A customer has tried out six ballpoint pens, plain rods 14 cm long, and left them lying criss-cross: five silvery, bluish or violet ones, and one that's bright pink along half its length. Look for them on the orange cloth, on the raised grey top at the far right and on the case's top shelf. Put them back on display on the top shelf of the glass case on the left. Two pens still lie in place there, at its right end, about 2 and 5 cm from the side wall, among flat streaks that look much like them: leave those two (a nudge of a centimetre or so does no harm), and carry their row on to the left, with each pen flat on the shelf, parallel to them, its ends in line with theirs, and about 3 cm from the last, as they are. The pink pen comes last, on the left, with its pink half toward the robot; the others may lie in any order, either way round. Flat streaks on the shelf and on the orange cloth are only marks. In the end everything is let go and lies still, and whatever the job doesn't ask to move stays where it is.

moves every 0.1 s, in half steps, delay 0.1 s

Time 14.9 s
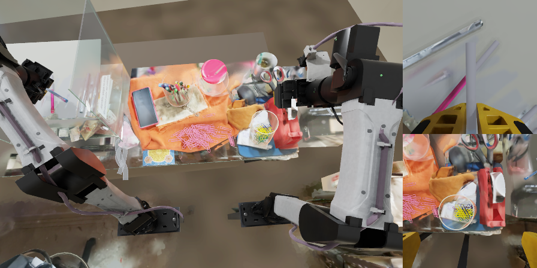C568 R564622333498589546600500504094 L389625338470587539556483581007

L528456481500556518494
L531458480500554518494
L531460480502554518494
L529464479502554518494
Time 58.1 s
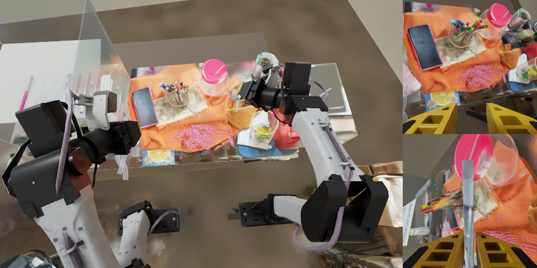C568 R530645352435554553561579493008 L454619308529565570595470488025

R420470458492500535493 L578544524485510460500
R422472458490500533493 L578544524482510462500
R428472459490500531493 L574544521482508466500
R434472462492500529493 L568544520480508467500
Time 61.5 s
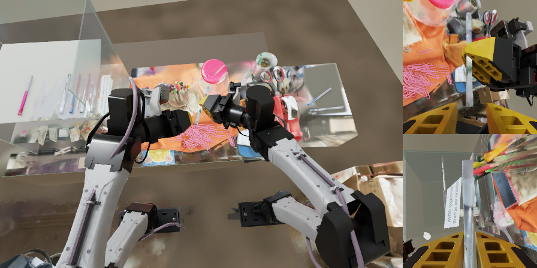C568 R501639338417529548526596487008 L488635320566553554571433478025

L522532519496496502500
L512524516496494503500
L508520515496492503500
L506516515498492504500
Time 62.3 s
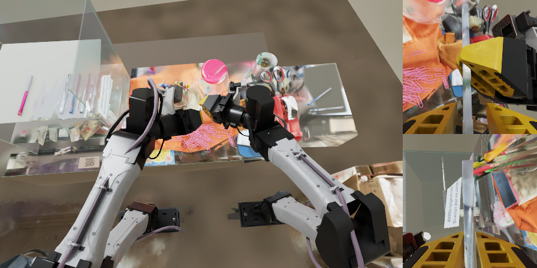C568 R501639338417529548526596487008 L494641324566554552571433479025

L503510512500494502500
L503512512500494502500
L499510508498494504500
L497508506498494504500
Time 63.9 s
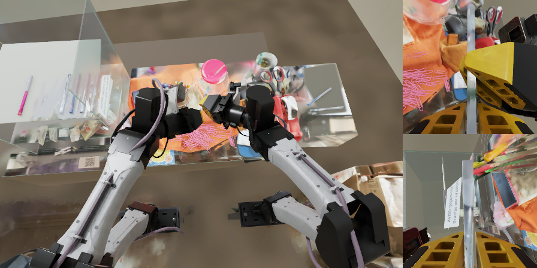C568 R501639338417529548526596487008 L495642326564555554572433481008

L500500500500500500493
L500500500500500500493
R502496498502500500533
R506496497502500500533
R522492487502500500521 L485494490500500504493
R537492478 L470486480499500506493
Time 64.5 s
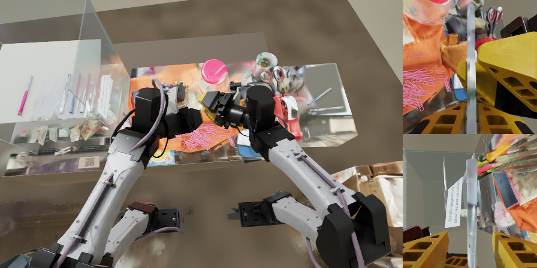C568 R502638338417527549525596488040 L495643325564556553573434482008

R556496473497502496500 L449478470502500516492
R566506472493502491500 L435462468510500521492
R572514487490508485500 L431452469517502526492
R574514505492512481500 L429452473519504528492
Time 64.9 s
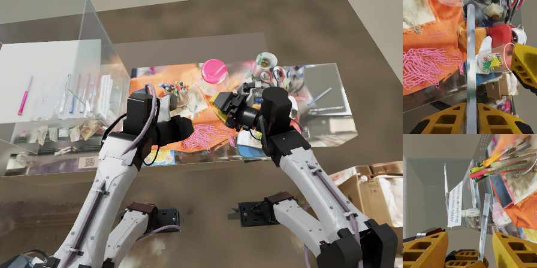C568 R513637334422534552528594481040 L485644317556567548580440491008

R572506521496514479500 L427460471518504530492
R573500527499514478500 L427466471516504530492
R575506531497514475530 L427468467516504532492
R576512535493516475530 L427470467516504534492
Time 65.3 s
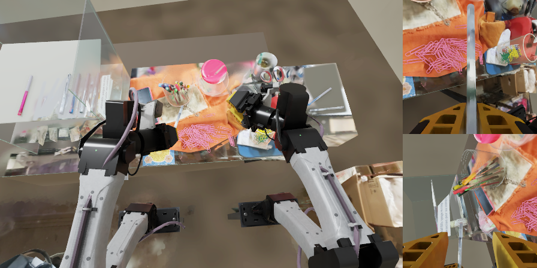C568 R525637337432544558535590473056 L473643309545576548588452493008

R578522540491516475514 L428472465514504534492
R580524540491516475500 L428474463512504536492
R582524538491516475500 L428474463512504536492
R582524536489514474500 L426476461512504538492
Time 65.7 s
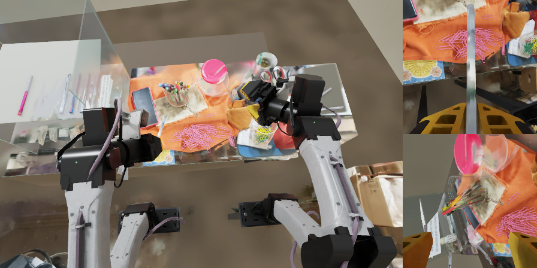C568 R536639342442554561541584465070 L463642302533582547593465496008

R582524536487514474500 L426478459509504539492
R582524536487512474500 L427478457507504541492
R584524534487512476500 L427480457503504541492
R585526532487512476500 L427480455501504542492
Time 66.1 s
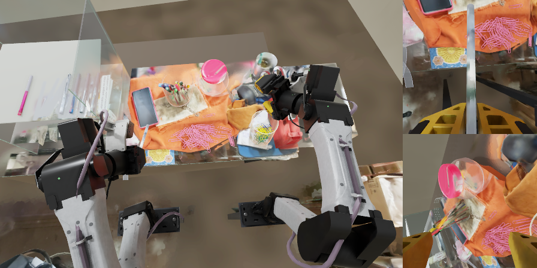C568 R549640348455564562547576455070 L451641294517587546598481500008

R585526530487512476500 L425482455499502542492
R585528528485510478500 L425484453497502544492
R587528529485510478500 L423486452493500541492
R587530529485510478500 L423486452489498541492
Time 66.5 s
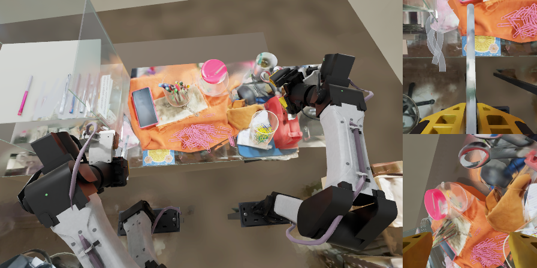C568 R562642353467572561551568447070 L440640286499590543600499506008

R587530527483510478500 L424472463493494537492
R588532525482510480500 L425460469496490534492
R582532522482508482500 L427442489505492527492
R576534519482508482500 L429434505511496522492
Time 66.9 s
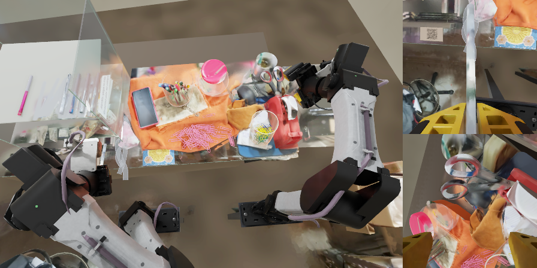C568 R575644358479579558554559440070 L428637280480590538598516515008

R563532516486506486500 L440438515514500516492
R565532514486506486500 L446438530521504513492
R569534514484506486500 L449434540525506511492
R559534513483506488500 L459440539523506509492
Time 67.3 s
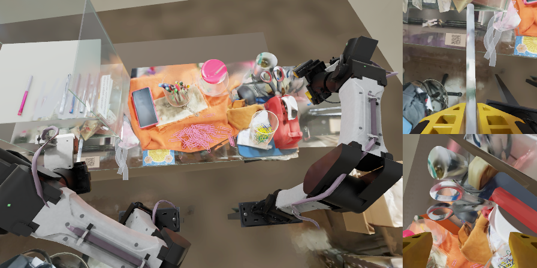C568 R585645361488583555556551435070 L418629281471587541595522520008

R563540514481506488500 L460446544524508505492
R571544515480508485500 L456446551526510503492
R584550518478508483500 L448448562526512501492
R587558517476508483500 L447456568525514497492
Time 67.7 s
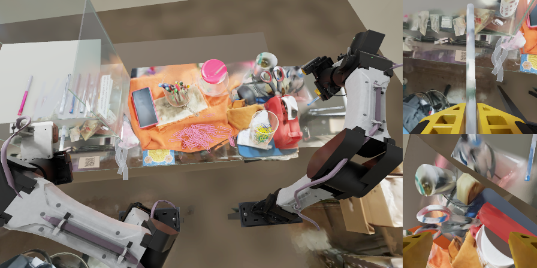C568 R594648365496586551557543430070 L410623287471582549596522520008

R585562516474508483500 L451464571523514495492
R581566514474506483500 L455470573523516495492
R579568514474506481500 L457472575523516497492
R577570511472506481500 L460476580521516494492
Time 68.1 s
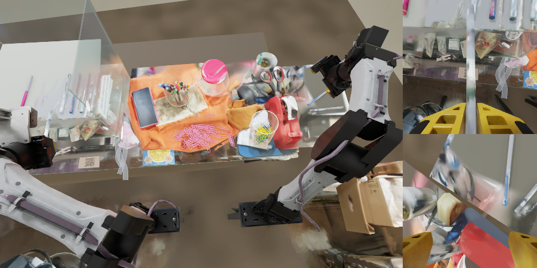C568 R608655371508590542558530424070 L398621298478579557597515516008

R571572509472506482500 L465482576521516494492
R568572506474506483500 L467484573519514492492
R562570503474506485500 L474486567517512492492
R554564501475506487500 L478484562517510494492
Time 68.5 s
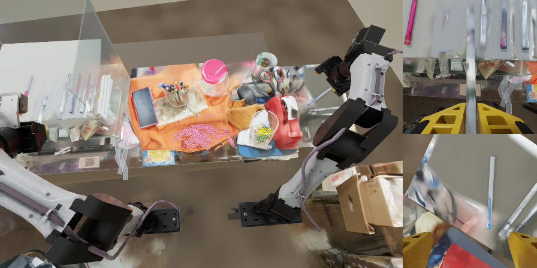C568 R617662374518593533558517420070 L390623309485577562599510511008

R541554497481504492500 L489482545515508496492
R533550494483504494500 L491480539514508498492
R529548493483504494500 L491480537514508498492
R527550495483504494500 L491484537512508497492
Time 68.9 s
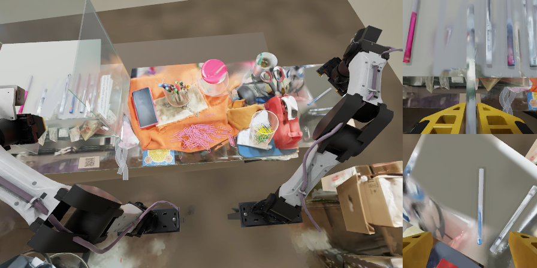C568 R622665376524593528557510419070 L388624314489576564599508509008

R519548490484502498500 L496484530510506497492
R515548490484502498500 L497482528512506499492
R515544492484502498500 L497480528512506499492
R517546494484502498500 L496482530512506499492
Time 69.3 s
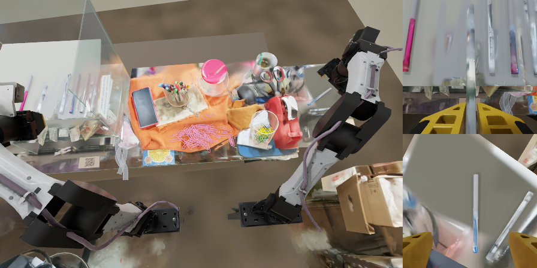C568 R624668377527593525556506418070 L387625316491575565600506507008

R513546494486502500500 L497484528510504499492
R511548491486502500500 L497482526510504499492
R511546491486500500500 L497482526510506497492
R509542493486500500500 L497482524510506499492
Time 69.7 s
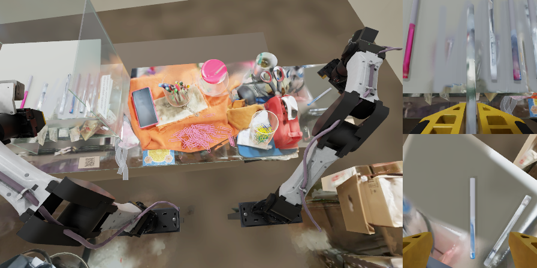C568 R625669377528593524556504417070 L386626318492575566600505507008

R507540493488500501500 L500482520508504499492
R505538491488500503500 L502480516508504501492
R503536488488500503500 L502478514510504501492
R503536490490500503500 L502480514508504501492
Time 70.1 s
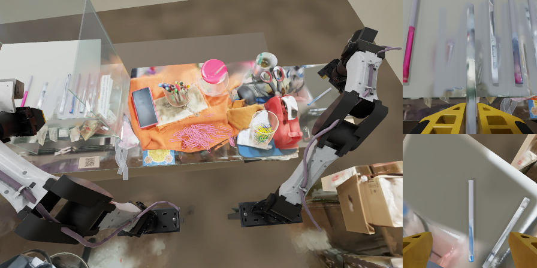C568 R626670377529593523556502417070 L385626319493575566600505506008

R503538490490500503500 L502480514508504501492
R501532490490500503500 L501484512508504501492
R501522492494500501500 L501492506
R502508496 L502496504
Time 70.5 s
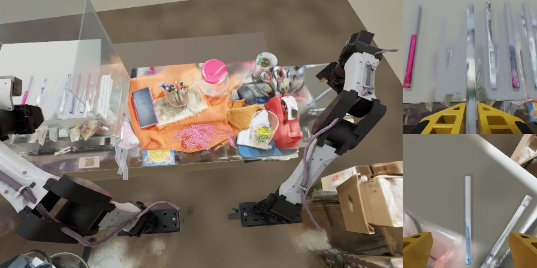C568 R626674376528594519556500417070 L386624320493573568600505505008

hold
hold
hold
hold
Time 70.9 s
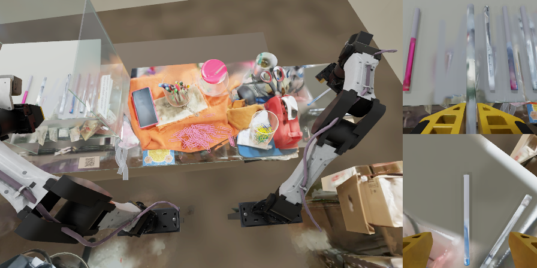C568 R626674376528594518556499417070 L386624321494572569600505504008

hold
R498502496
R498502496
hold
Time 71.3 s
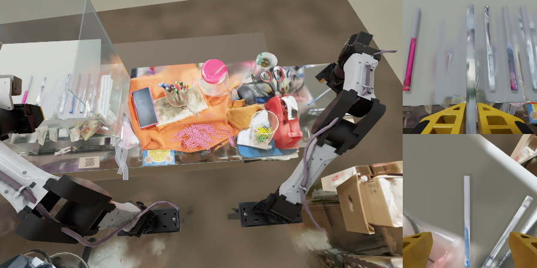C568 R626675376528594518556499417070 L386624321494572569600505504008

R500494500
R500492500
R500492500
R505506507500502500460 L498506514
R508520513500502500460 L497512528
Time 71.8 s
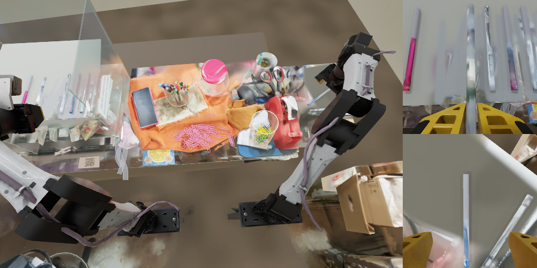C568 R626676376528594518556499417049 L385623321493571570600506504008

R512538520500502500475 L499522540
R515554524500502500492 L499532542495496495492
R513564522 L500538536495494493492
R510560515 L499542526493494493492
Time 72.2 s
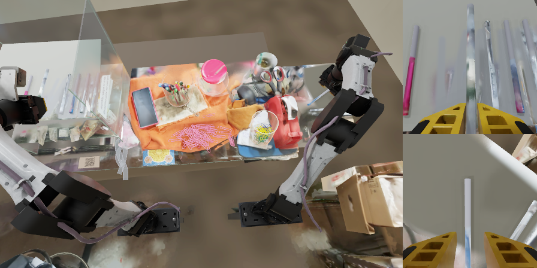C568 R628681378529594518556499417024 L385625330493569572600508502008

R507544511 L501542512491494493492
R503542504 L501546506491494493492
R500548500 L502546504491494493492
R500554498494502503500 L504546502491496493492
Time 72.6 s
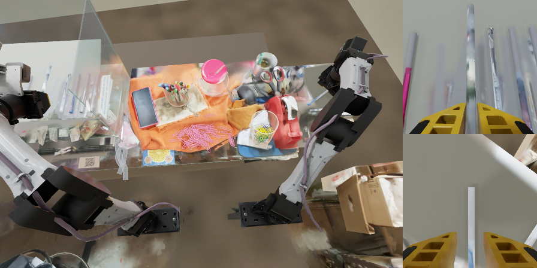C568 R629682381530593521556501417024 L384627333492570571600507504008

R498552496493502505500 L504538498491496493492
R497552496493502505500 L502540496493496493492
R497550496493502505500 L502542498493496495492
R497550496493500505500 L504542497493496493492
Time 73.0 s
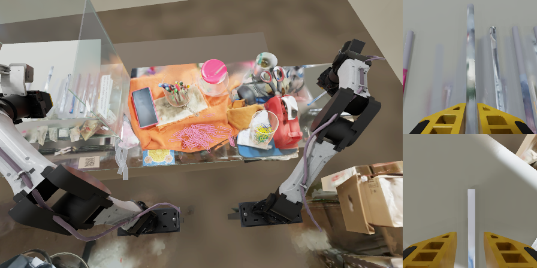C568 R629685381530593520556500417024 L384630334492570571600507504008

R497550496493500505500 L507538495493498495492
R497550496493500505500 L505536493493498495492
R495546495493500505500 L507530491493498495492
R495542495493500505500 L505526491493498495492
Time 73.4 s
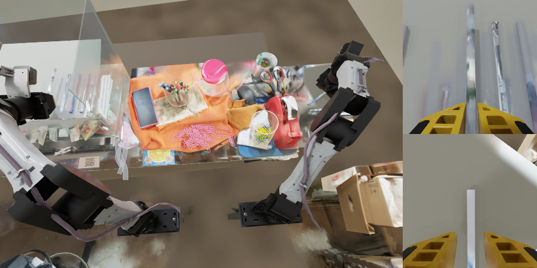C568 R629687381530593520556500417024 L384632334493570571600506504008

R495538495494500503500 L505524493494498497492
R495538495494500503500 L505522493494498497492
R495536495493500505500 L507524491493498495492
R494534497496500503500 L507522491493498495492
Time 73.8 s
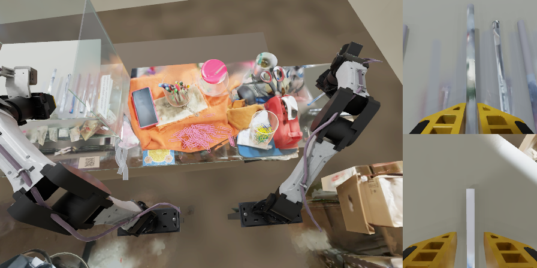C568 R629688380530593520556500417024 L384633335493570571600506504008

R496528498 L505516493494498497492
R496516500 L505512495
R498506500 L505504495
R498506500 L502500496
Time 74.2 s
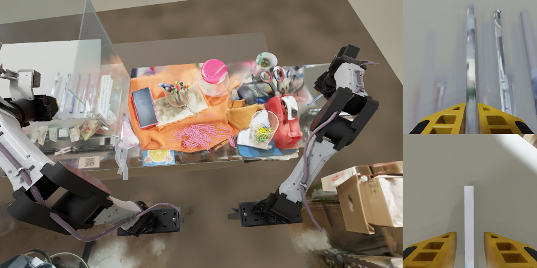C568 R629691380529594518556499417024 L385635334493572569600505505008

R498506500 L502496498
R498506500 L502496498
R498506500 L502496498
R498506500 L502496498
R498506500 L502494498
R498506500 L502494498
R498506500 L502494498
R498506500 L500494500
R498506500 L500496500
R498506500
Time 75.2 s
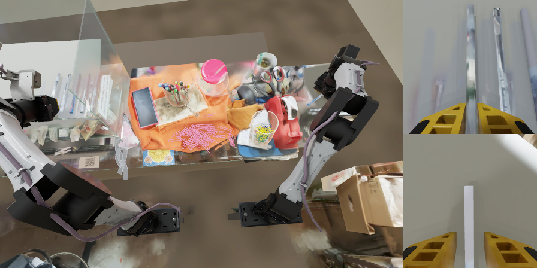C568 R629691380529594518556499417024 L385635333493572569600505505008

R498506500
R496506500498500502477 L500498500500500500514
R498506500498500502477 L500498500500500500505
R500500500500500500493 L500500500
R500500500500500500493
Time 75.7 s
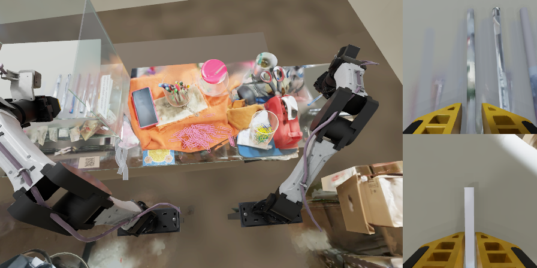C568 R629691380530594519555499417008 L385635333493573568600505505015

R500500500500500500493
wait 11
R500480500502500498493 L500480500503500504500
R500458500506500497493 L500458500507500509500
R500438500511500495493 L500438500512500514500
R500418500513500494493 L498424502514500518500
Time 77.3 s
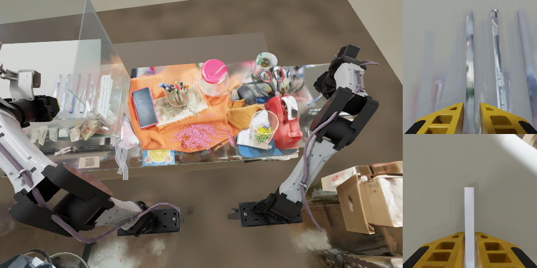C568 R629691380530594519555499417008 L385634333492572569600506505013

R500400500517500492493 L496420503516500518500
R502382504521498492493 L496424503514500516500
R496354502529494497493 L505438489511500509500
R490336499534492504493 L515448474508498503500
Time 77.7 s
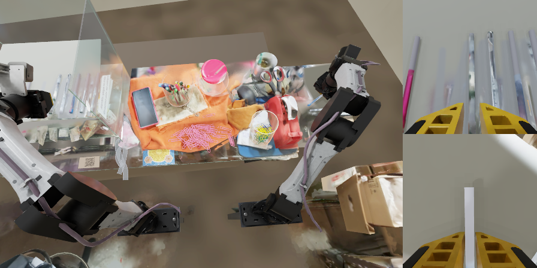C568 R628687379529593521556502417008 L386624333487566574599513506013

R494358497530492504493 L513462475506500501500
R492374497526490503493 L509464479506500501500
R473384489525488507493 L510474471504498498500
R458378483527484511493 L517476462502498496500
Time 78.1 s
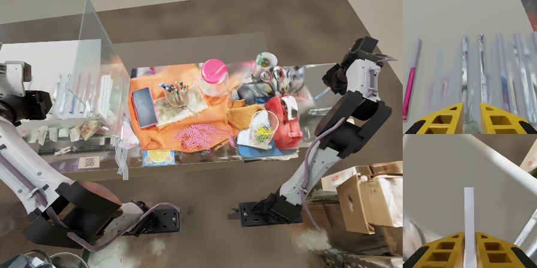C568 R628676378525592530557511418008 L389621329487566574599512506013

R454364482531484512493 L521474460504498497500
R446360483533484510493 L528482453503500494500
R432372482531486512493 L533492448501500492500
R418390480528486516493 L539500442499498490513
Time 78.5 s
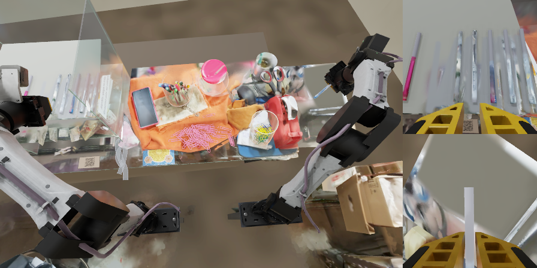C568 R622666375515591539559523423008 L394617322487565575599510508013

R412400481526486515493 L541498445499498490513
R405408482526486517493 L545498447499498490506
R399410488526486515493 L544500449499500492500
R394410491528486516493 L550502454499500490500
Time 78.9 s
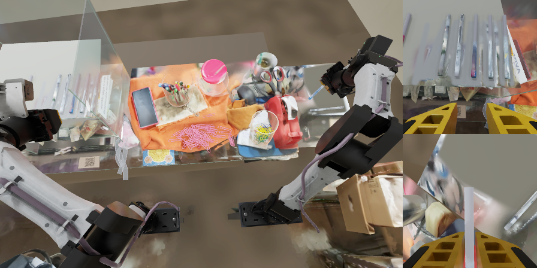C568 R611660370504589545560534427008 L402616312489567573599505511025

R396412491528488516493 L551502458501500490500
R397416489528488516493 L556504467501500490500
R397420487526490515493 L560504473501500488500
R395424485526488517493 L563506481502502486500
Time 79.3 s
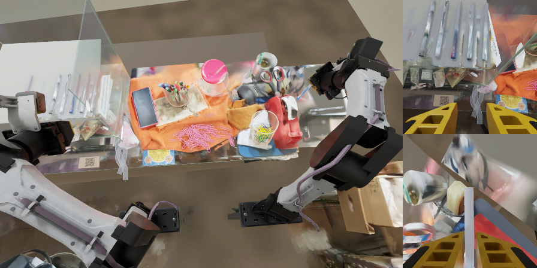C568 R595655367493585552559546434008 L413616304491568573599501512025

R397426484526488517493 L566508488502504482500
R397428484526488517493 L571508495502506480500
R395430481524488517493 L573508499503506478500
R395434481524488519493 L574508503503506476500
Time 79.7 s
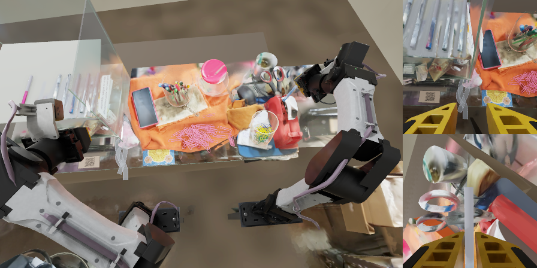C568 R583653365484581557558554439008 L423617302495567574599497509025

R396436479524488519493 L574510503501508474500
R398438478524488519493 L574512507501508472500
R396440475524488521493 L573514509499510472500
R398440474524488521493 L571514515498510469500
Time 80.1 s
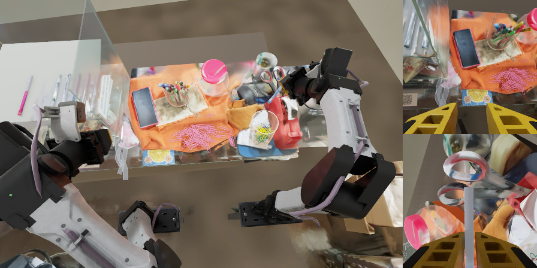C568 R569651363474575561556563447008 L436618302506566575599488503025

R399444472522488521493 L568514518498510469500
R399444470519486523493 L568518522496510467500
R401446470519486523493 L568522524492510465500
R401446470519486523493 L565524528488510464500
